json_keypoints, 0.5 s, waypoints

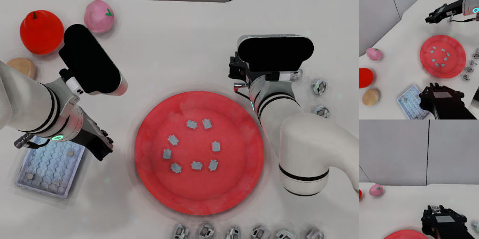R 499 -81 93, 76 7 -64, 8 -100 -2, 31. L 328 164 125, 16 -20 -97, -78 -62 0, 9. Camera 109 38 780, 36 1 -93, 2 -100 0
{"right": {"points": [407.7, -89.5, 170.0, 497.4, -55.6, 93.5, 501.3, -106.4, 92.6]}, "left": {"points": [309.0, 187.4, 240.8, 316.5, 154.8, 124.6, 339.5, 173.1, 124.7]}}

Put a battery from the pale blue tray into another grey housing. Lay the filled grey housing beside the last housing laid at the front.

{"right": {"points": [373.2, -85.4, 175.4, 469.3, -49.0, 110.5, 475.4, -86.7, 109.6]}, "left": {"points": [323.2, 142.2, 263.9, 335.9, 109.6, 148.7, 351.8, 121.7, 148.7]}}
